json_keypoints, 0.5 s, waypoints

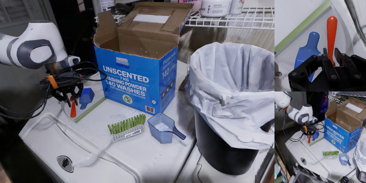R 436 95 17, -1 0 -100, -83 56 0, 26. Camera 195 -501 443, 62 54 -57, 61 -79 -8
{"arm": {"points": [437.1, 95.4, 137.0, 455.4, 81.9, 16.9, 417.3, 107.9, 17.1]}}

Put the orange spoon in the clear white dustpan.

{"arm": {"points": [433.3, 95.6, 225.2, 467.2, 71.7, 105.1, 398.5, 119.3, 105.3]}}
